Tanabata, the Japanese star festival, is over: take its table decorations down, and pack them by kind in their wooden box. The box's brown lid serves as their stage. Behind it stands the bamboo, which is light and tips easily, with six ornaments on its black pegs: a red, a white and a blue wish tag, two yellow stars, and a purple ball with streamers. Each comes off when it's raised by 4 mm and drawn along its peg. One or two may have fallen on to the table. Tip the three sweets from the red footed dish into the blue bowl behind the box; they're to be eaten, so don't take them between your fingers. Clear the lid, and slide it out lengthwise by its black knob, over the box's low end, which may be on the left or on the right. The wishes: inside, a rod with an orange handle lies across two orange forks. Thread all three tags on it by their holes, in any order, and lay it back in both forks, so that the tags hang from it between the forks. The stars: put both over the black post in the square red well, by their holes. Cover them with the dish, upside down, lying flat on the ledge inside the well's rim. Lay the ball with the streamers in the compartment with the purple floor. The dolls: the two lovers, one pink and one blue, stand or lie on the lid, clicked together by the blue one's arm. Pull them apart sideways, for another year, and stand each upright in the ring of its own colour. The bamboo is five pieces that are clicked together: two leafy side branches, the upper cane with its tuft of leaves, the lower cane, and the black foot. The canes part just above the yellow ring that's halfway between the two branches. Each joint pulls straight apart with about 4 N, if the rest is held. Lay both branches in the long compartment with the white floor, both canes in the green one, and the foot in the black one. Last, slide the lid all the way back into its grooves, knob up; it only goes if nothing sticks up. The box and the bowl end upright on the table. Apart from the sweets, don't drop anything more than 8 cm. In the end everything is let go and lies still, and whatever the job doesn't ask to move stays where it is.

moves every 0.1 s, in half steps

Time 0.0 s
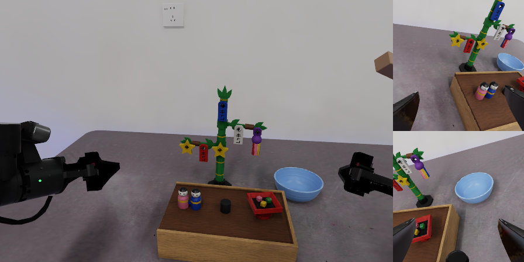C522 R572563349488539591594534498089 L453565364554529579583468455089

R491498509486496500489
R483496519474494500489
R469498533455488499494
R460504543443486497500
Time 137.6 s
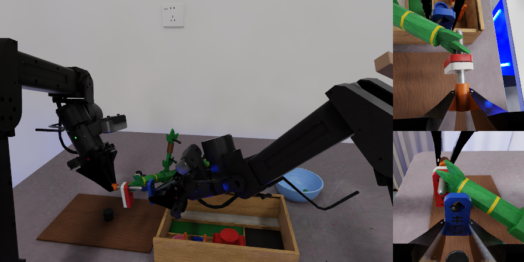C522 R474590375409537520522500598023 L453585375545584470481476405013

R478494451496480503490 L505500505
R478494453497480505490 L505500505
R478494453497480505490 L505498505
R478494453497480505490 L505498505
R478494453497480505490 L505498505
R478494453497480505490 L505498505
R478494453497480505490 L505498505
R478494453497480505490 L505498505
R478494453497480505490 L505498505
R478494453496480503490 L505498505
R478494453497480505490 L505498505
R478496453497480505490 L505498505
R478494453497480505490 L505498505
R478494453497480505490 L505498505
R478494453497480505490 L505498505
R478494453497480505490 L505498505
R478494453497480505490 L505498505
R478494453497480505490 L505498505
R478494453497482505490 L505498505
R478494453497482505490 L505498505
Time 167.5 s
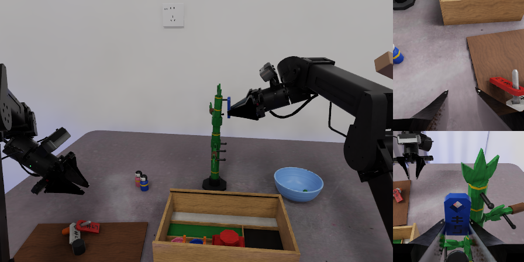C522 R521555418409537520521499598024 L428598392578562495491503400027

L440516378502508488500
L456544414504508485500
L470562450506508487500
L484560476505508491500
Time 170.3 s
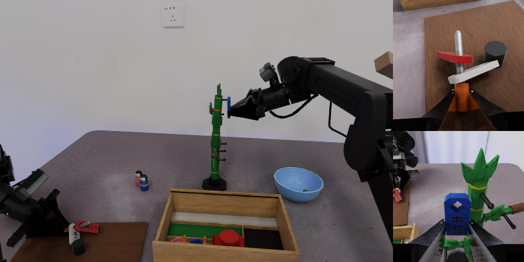C522 R521555418409537520521499598024 L424615376583555493487508401014

L501500504500498500494
L501500504500498500494
L498494502504500512490
L496488503506500525490
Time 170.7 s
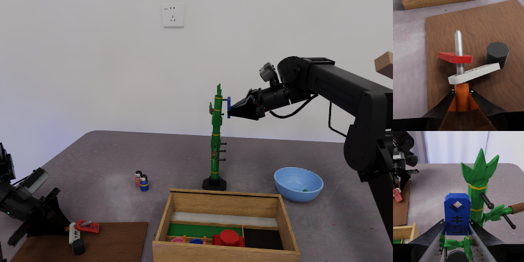C522 R521555418409537520521499598024 L424614377581559495487509401013

L492480501506500538490
L490478502505500544490
L490472502503498546490
L490468502504498548490
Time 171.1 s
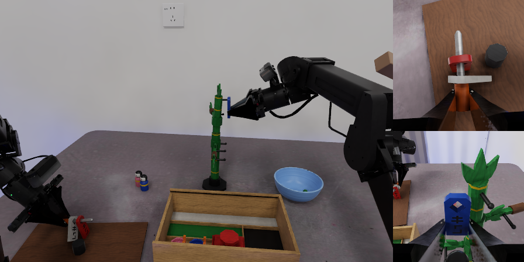C522 R521555418409537520521499598024 L424608377562578498484510402013

L490458500503496532490
L492452499501496518490
L494452499497498507490
L498454498
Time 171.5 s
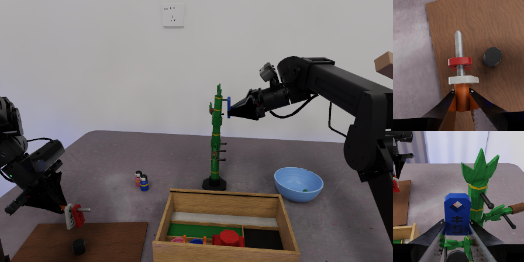C522 R521555418409537520521499598024 L423599377553585499484509402013

L499474496
L498490498
hold
hold
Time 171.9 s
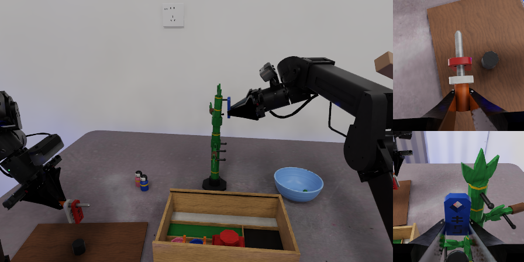C522 R521555418409537520521499598024 L423597377553585499484509402014

hold
hold
hold
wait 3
R515502479 L525492504496500499490
